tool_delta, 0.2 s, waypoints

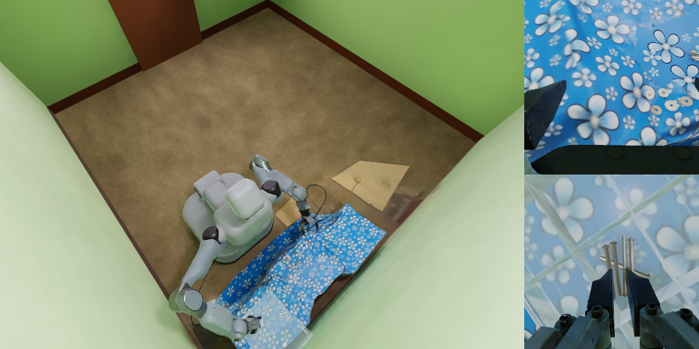R -24 1781 -42, 34 94 7, 20 1 -98, 11. L 337 1752 486, 31 59 -75, -91 -4 -41, 101. Camera 1860, 0 88 48, 100 0 0

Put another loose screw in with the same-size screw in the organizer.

R518495475499500500501
